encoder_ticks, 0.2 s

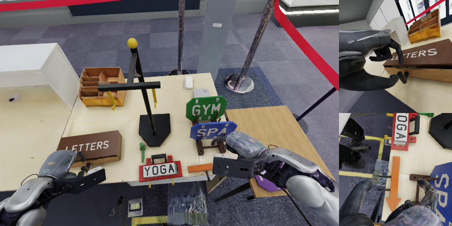R joints -24 -38 39 -99 19 21 7, 388 -184 160, 1 42 -91, 99 15 8, 76, tips 72 60 133, 64 161 132, 38 110 68, 21 117 74, -1 120 70. L joints -6 22 -19 -95 -61 -22 14, 403 296 82, 21 -2 -98, -97 -11 -21, 32, tips 54 -101 134, 42 -144 136, 17 -115 74, -1 -124 83, -22 -128 77. Camera 227 -36 638, 58 0 -82, -4 -100 -3
1772,1614,2495,925,2263,2282,2133,76,72,60,133,64,161,132,38,110,68,21,117,74,-1,120,70,1976,2303,1829,969,1358,1799,2205,32,54,-101,134,42,-144,136,17,-115,74,-1,-124,83,-22,-128,77

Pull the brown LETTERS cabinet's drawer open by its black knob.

1774,1612,2492,913,2261,2285,2155,78,72,61,133,64,162,132,38,110,68,21,117,74,-1,120,70,1982,2313,1830,969,1357,1805,2197,36,54,-102,134,42,-144,136,17,-115,74,-1,-124,83,-22,-128,77
